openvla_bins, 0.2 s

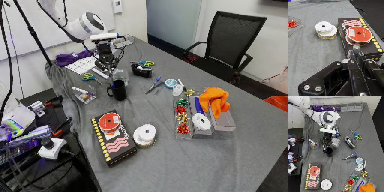R -172 -116 746, 30 90 -33, -95 24 -22, 10. Camera 607, -6 -73 -68

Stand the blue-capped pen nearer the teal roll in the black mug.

129 142 141 128 128 128 0
